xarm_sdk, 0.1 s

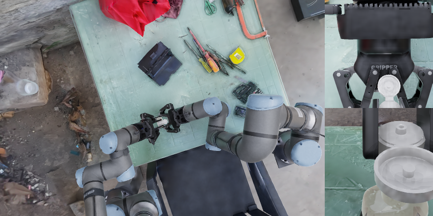R 315 119 38, 0 82 -58, 100 -1 0, 47. L 313 114 136, 0 -64 -76, -100 1 0, 23. Camera 382 38 1694, -1 3 -100, -32 -95 -2
right.set_servo_cartesian([315.0, 119.0, 37.7, -179.8, -54.7, 89.5])
right.set_gripper_position(454)
left.set_servo_cartesian([313.4, 113.9, 135.8, 179.9, -40.1, -90.3])
left.set_gripper_position(220)

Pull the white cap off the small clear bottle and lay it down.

right.set_servo_cartesian([315.2, 118.9, 37.6, -179.9, -54.8, 89.6])
right.set_gripper_position(65)
left.set_servo_cartesian([314.3, 113.9, 137.7, 180.1, -40.2, -90.4])
left.set_gripper_position(0)
